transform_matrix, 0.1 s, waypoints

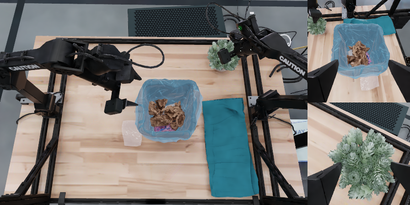R 243 -316 139, 43 24 -87, 49 -87 0, 79. L -37 64 361, -6 -67 -74, -100 8 0, 79. Camera -298 11 1019, 32 0 -95, 1 -100 1
right matrix: 0.758 0.489 0.431 0.243 0.428 -0.872 0.237 -0.316 0.491 0.004 -0.871 0.139; gripper: 0.079
left matrix: -0.062 -0.996 -0.058 -0.037 -0.735 0.085 -0.673 0.064 0.676 0.001 -0.737 0.361; gripper: 0.079

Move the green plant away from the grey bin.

right matrix: 0.755 0.490 0.436 0.236 0.425 -0.872 0.244 -0.320 0.500 0.001 -0.866 0.155; gripper: 0.080
left matrix: -0.056 -0.997 -0.053 -0.036 -0.737 0.078 -0.672 0.063 0.674 0.001 -0.739 0.360; gripper: 0.080
